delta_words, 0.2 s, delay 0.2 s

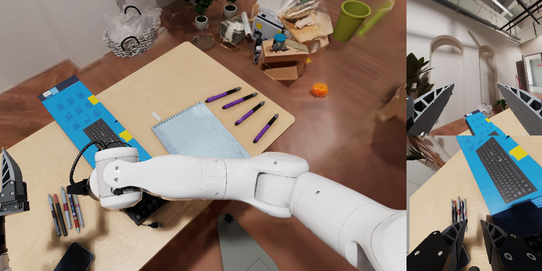R -278 657 233, -51 84 21, 84 43 32, 29. L -381 396 192, -22 -32 92, 97 4 25, 83. Camera 763, 0 85 53, 100 0 0

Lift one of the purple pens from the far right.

R right 107 up 16 away 56 tipnear 4 cw 11 open 1 L close 39
